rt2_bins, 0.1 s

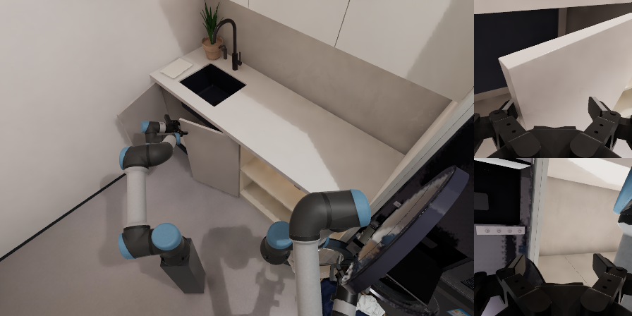R -135 -507 1050, 91 -39 11, 40 90 -15, 85. L 867 297 727, 35 -82 -45, -92 -40 0, 85. Camera -414 -53 2114, 59 -1 -81, -1 -100 0

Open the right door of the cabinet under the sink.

0 128 128 128 128 128 128 0 124 130 128 128 128 128 0
